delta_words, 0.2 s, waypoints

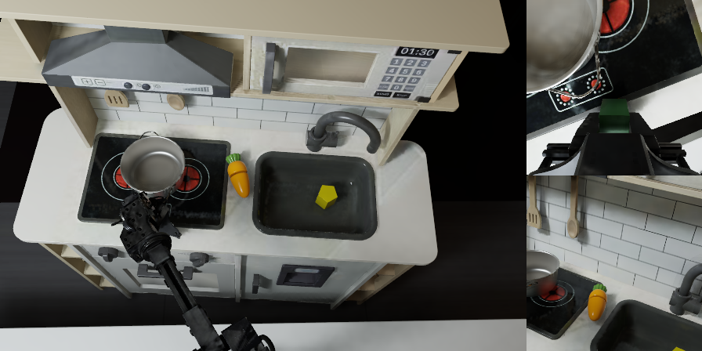R -149 814 276, 6 98 18, 91 3 -42, 25. Camera 843, 5 90 43, 100 -5 0

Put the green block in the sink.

R close 25
